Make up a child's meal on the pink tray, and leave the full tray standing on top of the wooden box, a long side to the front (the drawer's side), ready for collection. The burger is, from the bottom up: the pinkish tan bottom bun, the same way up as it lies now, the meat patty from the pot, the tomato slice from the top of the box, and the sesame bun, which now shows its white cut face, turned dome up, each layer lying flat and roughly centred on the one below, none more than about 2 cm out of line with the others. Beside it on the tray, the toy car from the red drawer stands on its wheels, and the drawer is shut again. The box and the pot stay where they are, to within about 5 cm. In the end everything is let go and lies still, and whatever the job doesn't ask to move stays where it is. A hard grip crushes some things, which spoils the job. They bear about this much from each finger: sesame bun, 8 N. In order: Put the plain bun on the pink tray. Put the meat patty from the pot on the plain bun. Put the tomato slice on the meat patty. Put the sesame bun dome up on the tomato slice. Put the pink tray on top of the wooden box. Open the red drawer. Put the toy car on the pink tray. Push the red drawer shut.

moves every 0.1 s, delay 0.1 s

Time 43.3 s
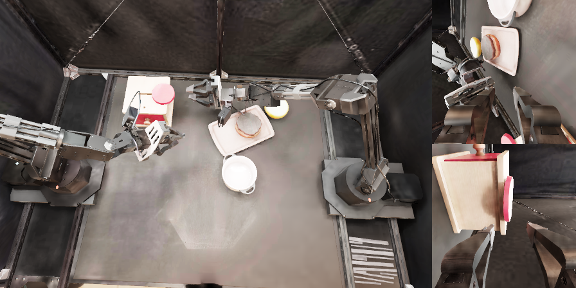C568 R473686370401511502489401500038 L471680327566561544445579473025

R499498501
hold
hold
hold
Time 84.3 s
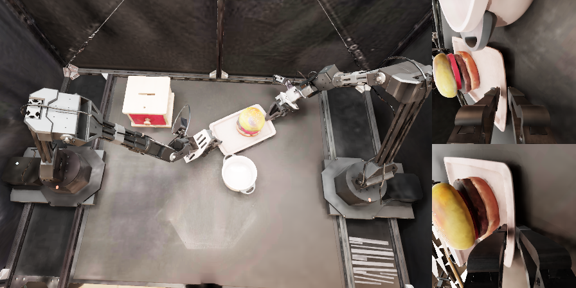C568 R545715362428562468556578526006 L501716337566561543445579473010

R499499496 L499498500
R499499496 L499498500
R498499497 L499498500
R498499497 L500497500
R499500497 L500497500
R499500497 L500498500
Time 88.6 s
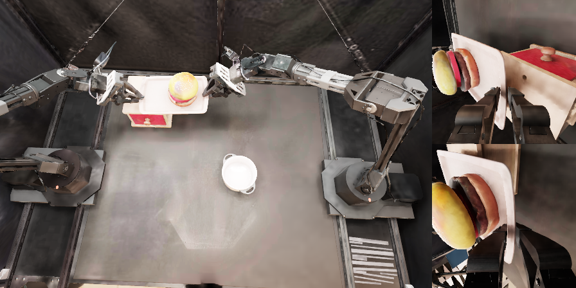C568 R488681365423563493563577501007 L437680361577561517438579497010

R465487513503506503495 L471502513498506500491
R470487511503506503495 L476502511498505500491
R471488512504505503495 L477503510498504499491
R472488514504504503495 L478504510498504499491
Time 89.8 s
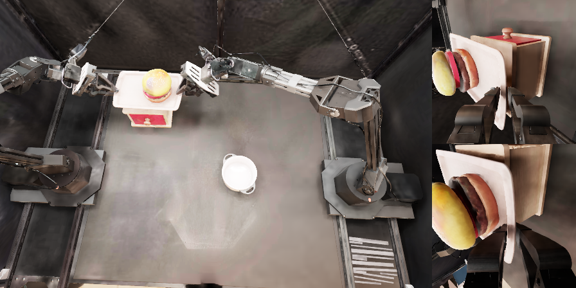C568 R466683369423564499564577497007 L415683369577563511437577502010

R492486512503502504495 L498502504
R491487512503502504495 L497503504
R490487512503502503495 L496504504
R492486512503502503495 L498502504
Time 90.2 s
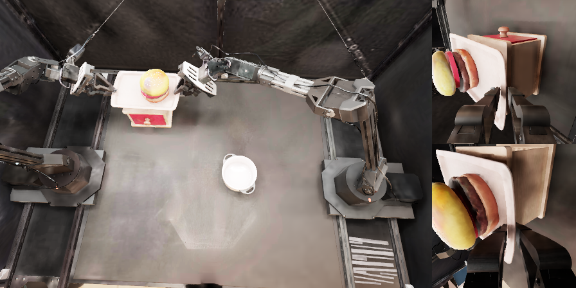C568 R463684369423564499564577497007 L413684370577563511437577502010

R494484510503502504495 L501501503
R496484511503502504495 L503501503498501498491
R497484511503502504495 L503501503
R497484511503502504495 L503500503
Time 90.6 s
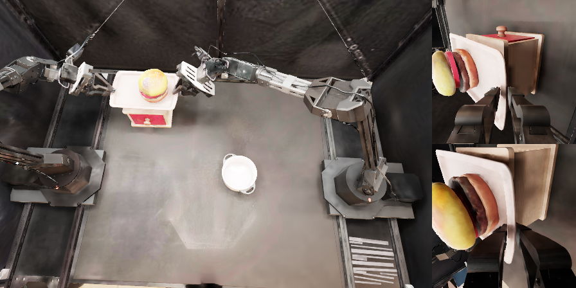C568 R462684370423564499564577497007 L412684370577563510437577502010

R497484511503502504495 L503500502
R497484509503501504495 L502500501
R498486508502501503495 L502500500
R498488506 L502501498
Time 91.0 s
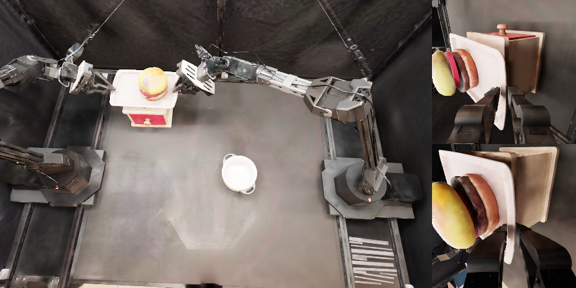C568 R462683371423563501563577498007 L412684371578562510438578502010

R498490503 L503501497
R498492502 L502502497
R498493501 L503501497
R499494501 L503501497
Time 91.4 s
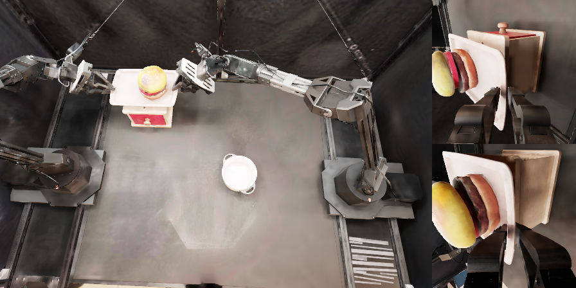C568 R462682372422563501563578498006 L412684371578562511438578501010

R499494501 L503501497
R499494501 L503501496
R497500500 L501506496
R496507499 L500509495
R495513498 L499513494
R496517497 L499515493
R497516496 L501514493
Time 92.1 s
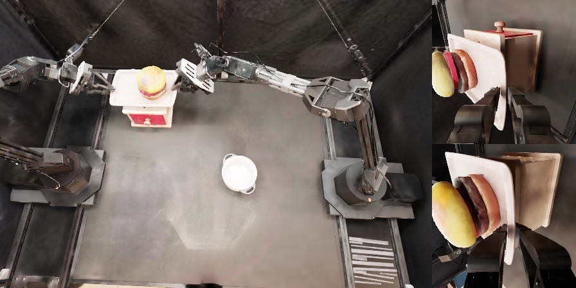C568 R461684373421562502562579499006 L411686372578562511438578501010

R499516496 L503512493
R500512495499500499514 L503508494499502500514
R501508494499501499511 L502505494498502500507
R502508493499500499518 L502502495499502500514
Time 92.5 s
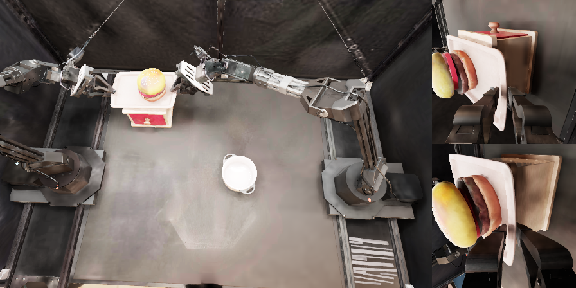C568 R460686373421561503561579499012 L411689371578562510438578501015

R505508496498500498510 L499501498499501500508
R511504500499500498506 L494497498499500500505
R516499501 L489494498
R522493502 L483489498
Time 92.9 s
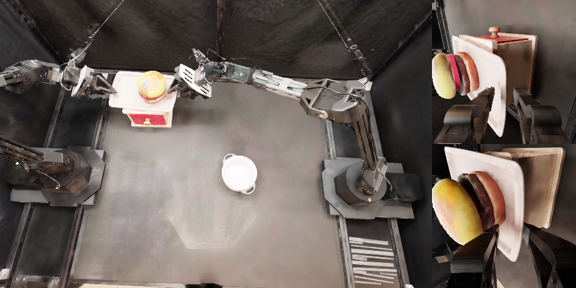C568 R459687371421561502561579498026 L411689370578562508438578502025

R526486504 L479485499
R522491506 L484488500
R516496507 L491494500
R511502505 L496497500
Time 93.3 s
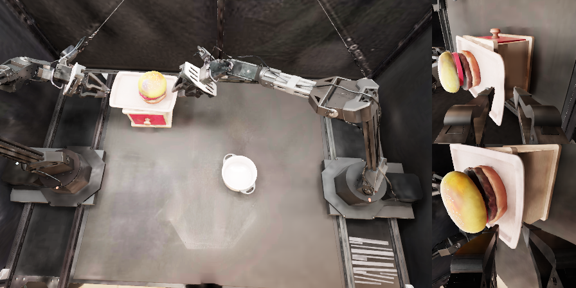C568 R464683369421561502561579499026 L406686370578562507438579501025

R509504503 L496498501
R509503504 L496498501
R509503504 L496498501
R507502504 L497498501
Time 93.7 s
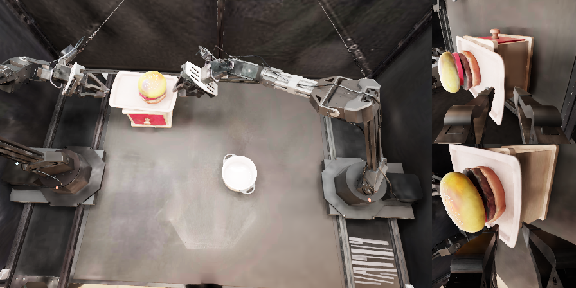C568 R465683370421561501561579499026 L406685369578562508438578501025

R505501504
R503502501
hold
hold
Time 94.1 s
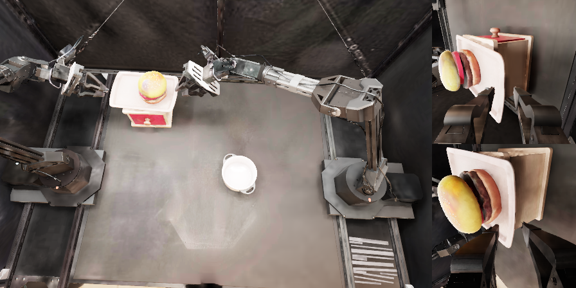C568 R466683371421562502562579498026 L405685370578562508438578501025

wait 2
R506495499 L493494499
R512488499 L487488496
R512482496506496499506 L488485494506503505500
R509480492511492498506 L493486491511507510500
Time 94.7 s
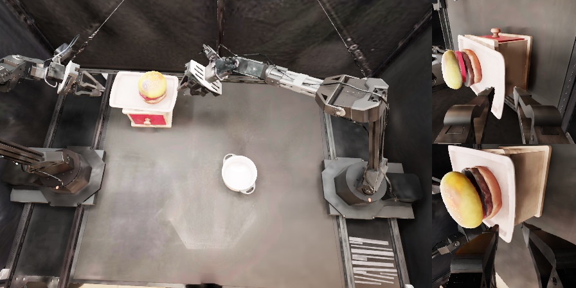C568 R468682370421562502562579498026 L403683369578562508438578501025

R503480487515488498506 L499486489515510513500
R500481484516487498500 L502487487515512514500
R497482479516486498500 L505489486515513514500
R497481479516486498500 L505490486515513513500
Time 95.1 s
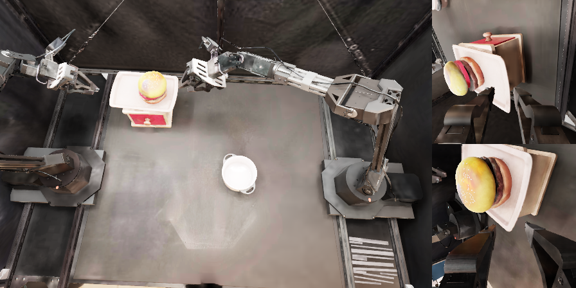C568 R471673368423563503563575521034 L400677366569572513427566520025

R497480480517486498506 L505491486514513513500
R496479482517486499506 L504492485514513513500
R495477482518486499506 L504493485514513513505
R495476483518486500500 L504493486514513513505
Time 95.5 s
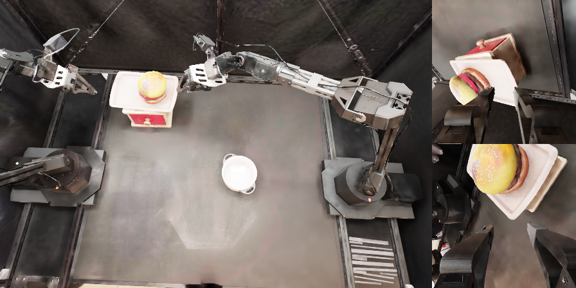C568 R471668362425566503560567543039 L401672362560578518423550540025

R495475482518487500505 L504493486514513512500
R495475482517487500500 L504492486514513512500
R494474482517487500505 L503492487514513512500
R494475483518487500500 L503493487514513511500
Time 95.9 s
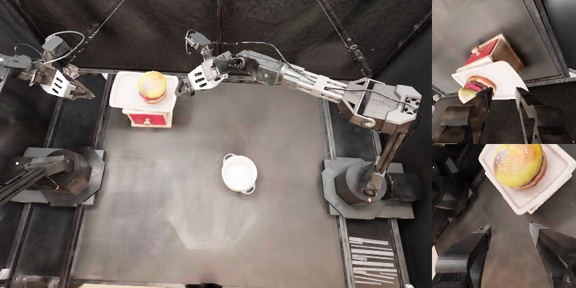C568 R471661356426567505552552568045 L401667357550582528424525560030

R494475482518487500500 L504493487515513511500
R495475482518488500500 L504493488515513510500
R495475483518488500506 L504493488514514510500
R495475482518488500506 L504493488514513510500
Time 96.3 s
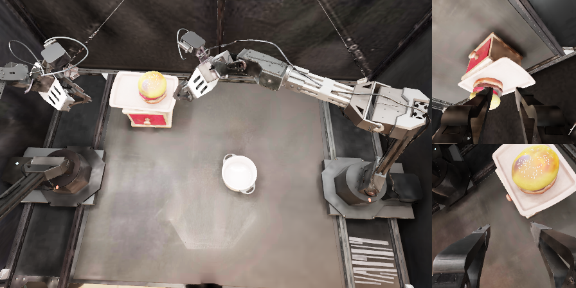C568 R470653351426567509541534585049 L402662353544581538433502574030

R494475482517488500506 L504494488514514510500
R494475481517488500500 L505494488514515509500
R495475482518488500505 L506495488513515508500
R495474482518489500500 L507496488513515508500
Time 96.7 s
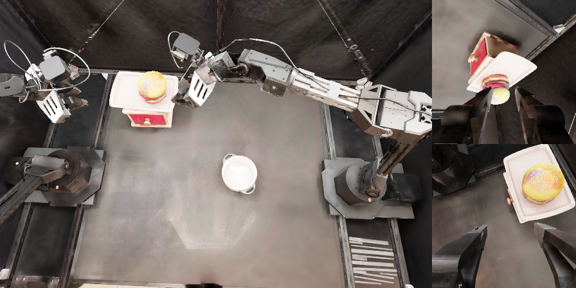C568 R470647347426566512529516594056 L403658348542578546445482581030

R495482487511493500500 L509498488512517508505
R495489493505497501500 L511499488511519508505
R495496497 L513504490508519508500
R495496498 L515508491506520509500
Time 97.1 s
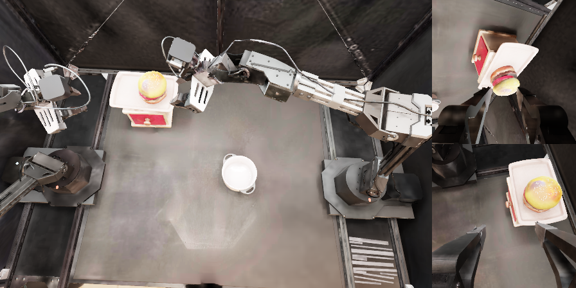C568 R469641342426566514519500598058 L405654344545573551463463585034

R495497498 L516513493504521510500
R495497498 L516516495502520512500
R496498497 L515521499501518514500
R497501498 L517524500500519515500
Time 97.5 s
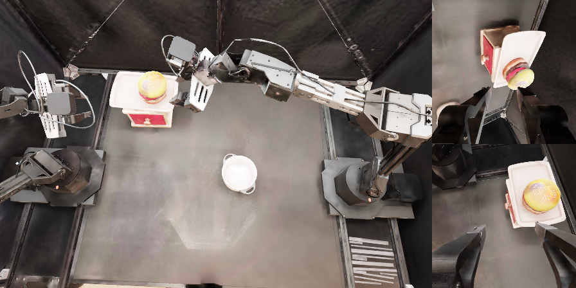C568 R469640343425565515519499598058 L410656340549574545492452587034

R497502499 L516526502501518516500
R498502499 L514527503501517517500
R499504500 L515527503502518518500
R499505500 L514527503502517518500
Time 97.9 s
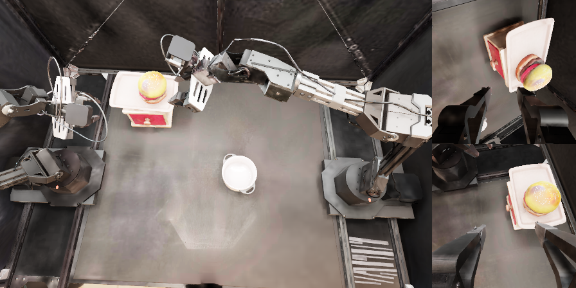C568 R469639342425564515519499598058 L414662341545581538519450584034

R499504500 L514527504503517518505
R499504500 L513527504504517518505
R500502500 L513528503504517518500
L513527503504517518500
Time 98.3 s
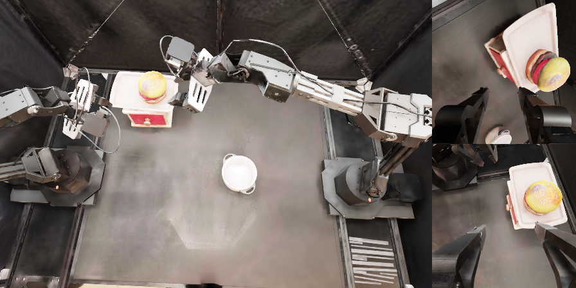C568 R468640342425564515519500598058 L419669342536587535544451575039

L513527503505517518500
L513527502505517518500
L513526502506517518500
L512526502506517517500
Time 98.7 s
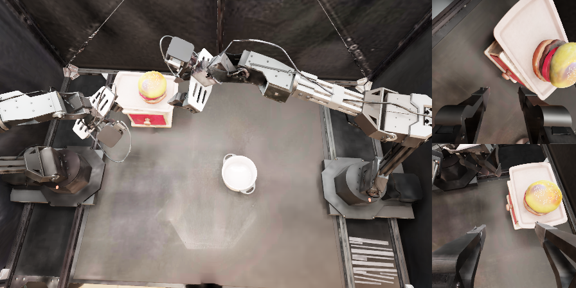C568 R468640342425564515519500598058 L423675343525590536566457562039

L511526502506518517500
L511525503506518517500
L511525502506518517500
L512525502506518517500
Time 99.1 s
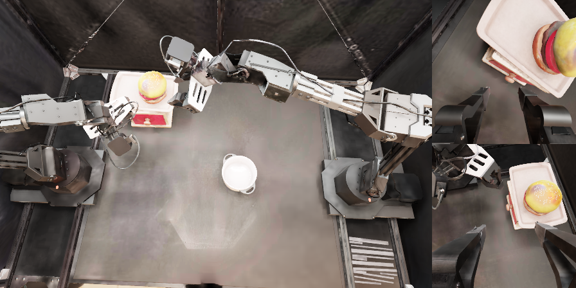C568 R468640342425564515519500598058 L427682345516591539583466544039

L512525502506518517505
L512524503507519516505
L512522502506518515500
L511519501505516513500
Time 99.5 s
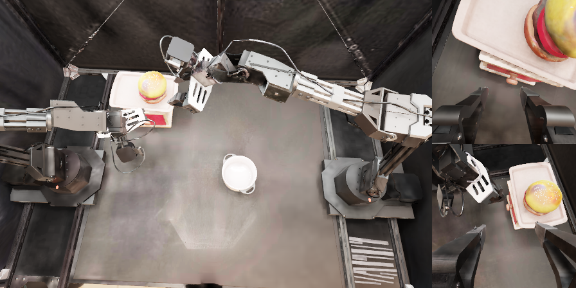C568 R468640342425564515519500598058 L431690346507590544595480524043

L510516501504513511500
L507510500503509506500
L506509500503508505500
L506509500503508506500
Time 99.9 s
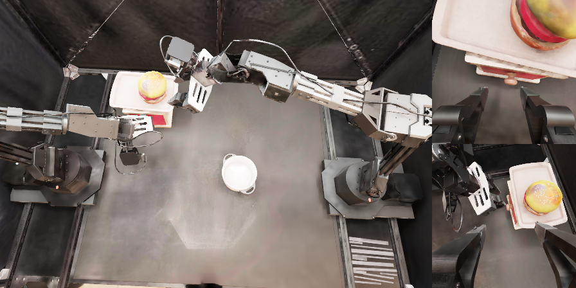C568 R468640342425564515519500598058 L433694347504588547599490512043

L506510500502508507500
L506510500502509506500
L507509500503509506500
L506508499502508505500
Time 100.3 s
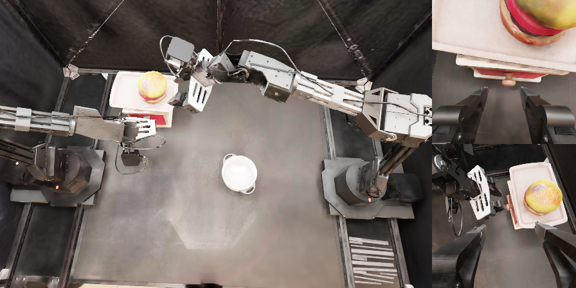C568 R468640342425564515519500598058 L435696347502587549600495506043

L504506498501505504500
L503504499501503502500
L503503498501503502500
L503502498
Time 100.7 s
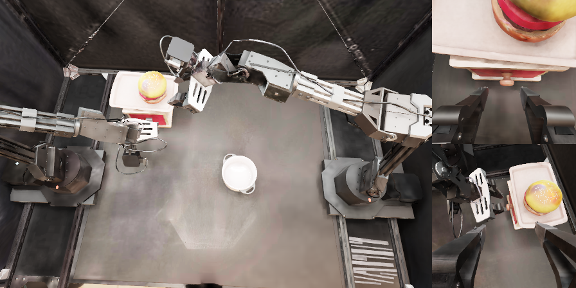C568 R468640342425564515519500598058 L436697347501586550600498501043

L503502498
L502502498
L502502499
L501501499
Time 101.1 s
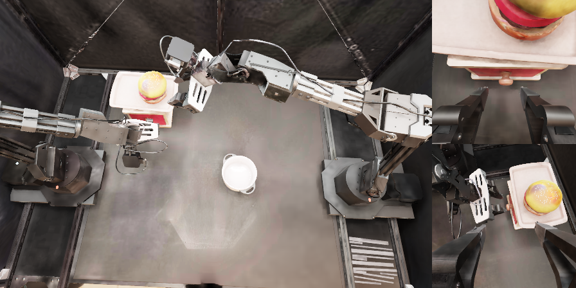C568 R468640342425564515519500598058 L436698347501586551600499499043

hold
hold
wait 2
L500508505
L500515509
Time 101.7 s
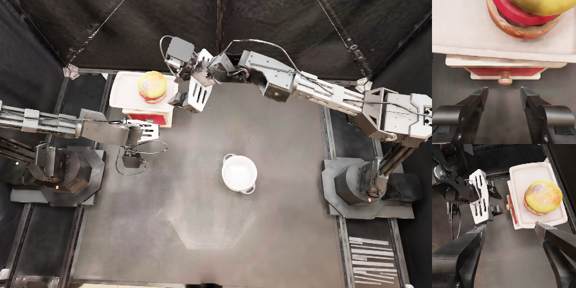C568 R468640342425564515519500598058 L437698347501586551600499498043

L499520512
L495523514
L493516509499498501494
L493509505499498501494
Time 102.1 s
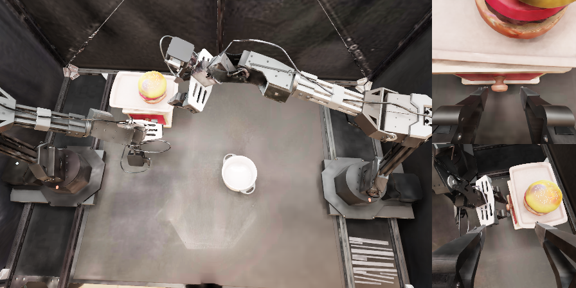C568 R468640342425564515519500598058 L438704350503586551600498497043

L493504502500499501488
L494503501500499501488
L494502501500499500488
L495502501500499500488
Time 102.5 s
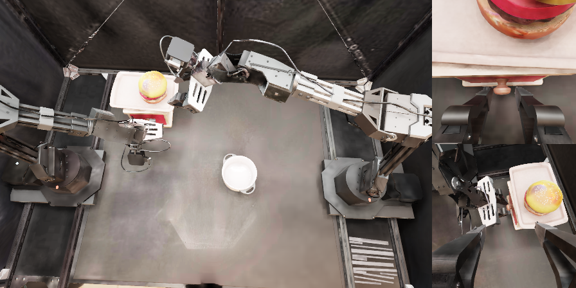C568 R468640342425564515519500598058 L438705351502586551600499497028

L496502500500499500488
L497501500500499500488
L497501500500499500494
L497501500500499500494
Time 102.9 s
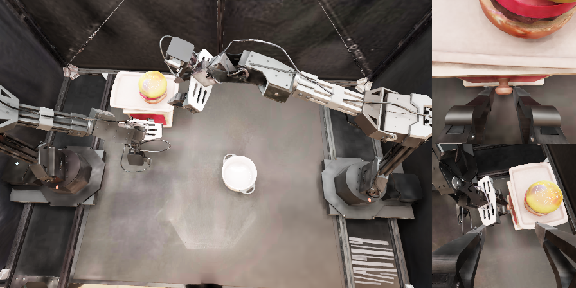C568 R468640342425564515519500598058 L438705351502586551600499497024

L497501496500499500494
L498500492500499500504
L498500482
L498500473
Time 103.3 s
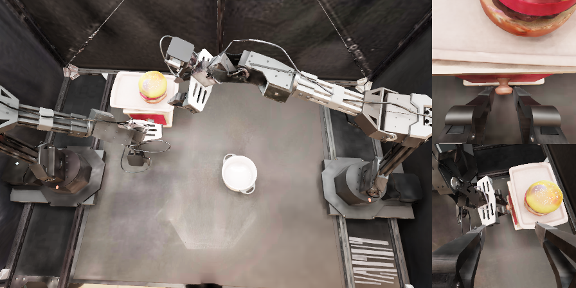C568 R468640342425564515519500598058 L438705350503586551600499497024

L498500466
L498501463
L498500475
L498501477
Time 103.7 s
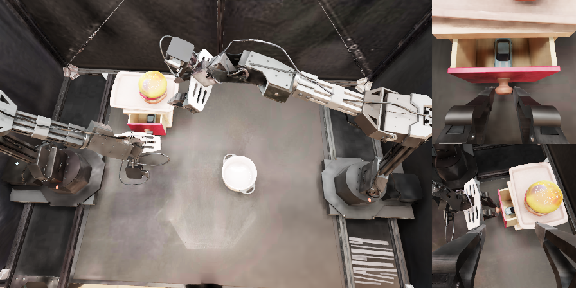C568 R468640342425564515519500598058 L438705339503586551600498497024

L498501478
L498501476
L497501483
L497501486
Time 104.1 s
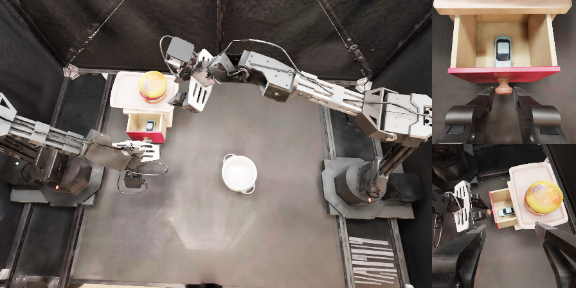C568 R468640342425564515519500598058 L438705333503586551600498498024

L497501487
L498501486
L497501488
L497501490
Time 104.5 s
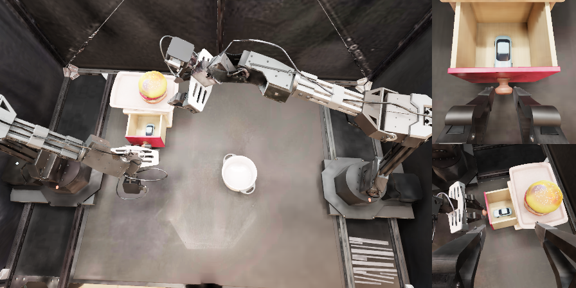C568 R468640342425564515519500598058 L437705328503586551600498497024

L498501490
L498502490
L498502491
L498502494499499501516
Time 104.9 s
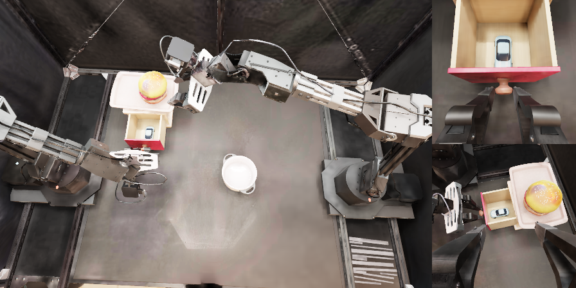C568 R468640342425564515519500598058 L437705326503586551600498497024

L498501496499498501516
L499500498499499501511
hold
L501499498
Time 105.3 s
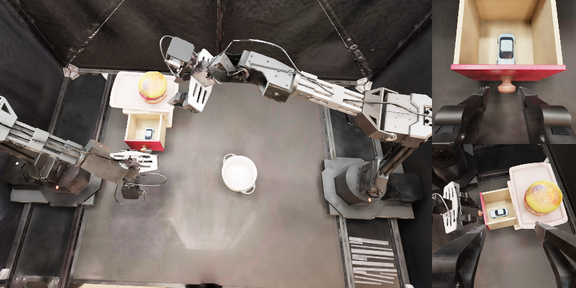C568 R468640342425564515519500598058 L436706325502587550600499499039

L502499499
L503499499
hold
hold
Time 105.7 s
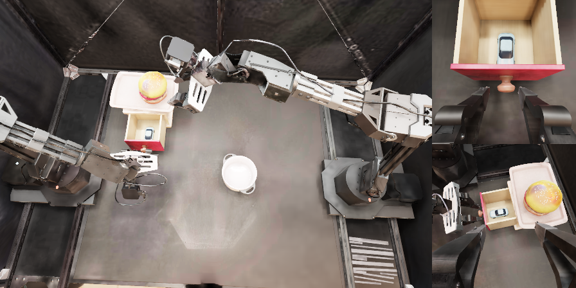C568 R468640342425564515519500598058 L436706324501587550600499499039

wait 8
L499493496
L499486492
L501471487497500499506
L502460485495500499506
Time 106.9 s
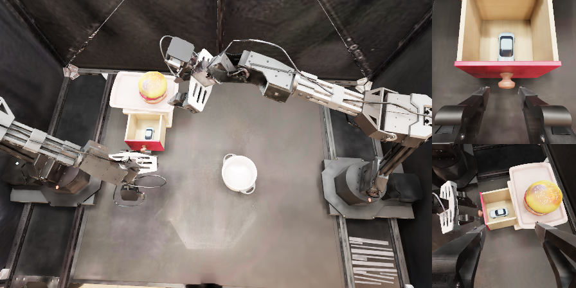C568 R468640342425564515519500598058 L436703323501587550600500498040

L501458493488499498500
L500460503483499499500
L500473520481497498500
L500485531481496498500
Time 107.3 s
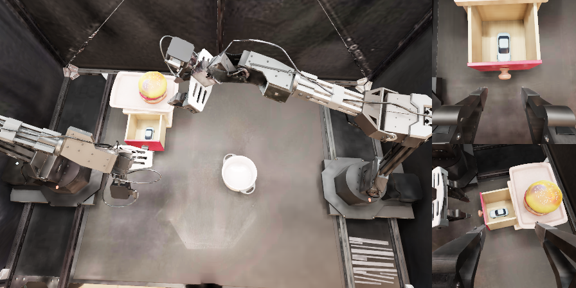C568 R468640342425564515519500598058 L436690321501593537600501495045

L500494536481496498500
L500497537481496498500
L501505536483496498500
L501512534485496498500
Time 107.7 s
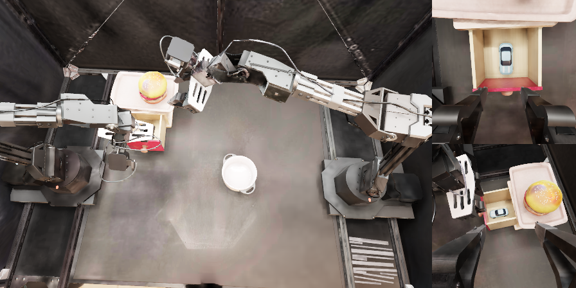C568 R468640342425564515519500598058 L436688333500599516600501495045

L501524522490497498500
L501533513495497499500
L501525504
L498525501
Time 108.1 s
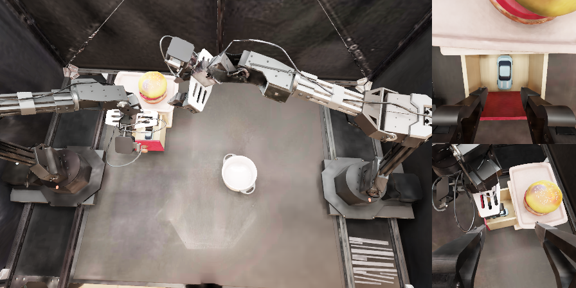C568 R468640342425564515519500598058 L437695341501600506600499497045

L496526501
L496527501
L495518501
L495515500
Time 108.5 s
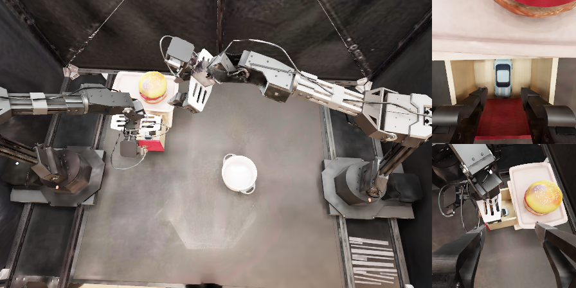C568 R468640342425564515519500598058 L438703341501600505600499497045

L495515501
L495515501
L495510501
L494509501
